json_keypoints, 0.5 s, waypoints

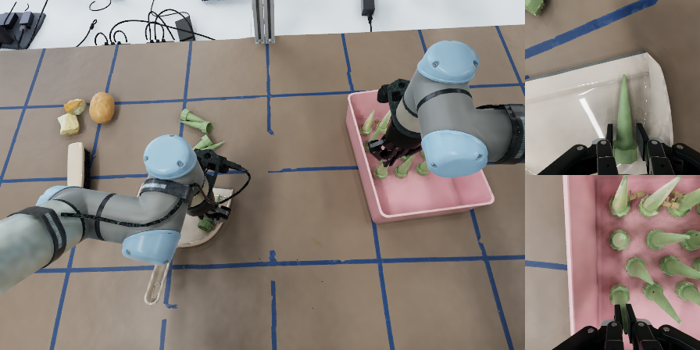R 525 -278 91, -1 0 -100, 10 -100 -1, 9. L 426 147 28, 0 0 -100, -36 -93 0, 30. Camera 177 -14 797, 42 3 -91, -2 -100 -5
{"right": {"points": [526.1, -278.7, 211.2, 523.2, -263.5, 91.3, 526.2, -292.9, 91.2]}, "left": {"points": [425.5, 147.8, 147.7, 416.6, 124.1, 27.7, 434.5, 170.8, 27.6]}}

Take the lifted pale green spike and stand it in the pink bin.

{"right": {"points": [525.5, -278.0, 199.4, 521.9, -252.1, 79.4, 527.1, -304.1, 79.4]}, "left": {"points": [425.6, 147.8, 144.1, 422.1, 138.0, 24.1, 429.2, 156.7, 24.1]}}
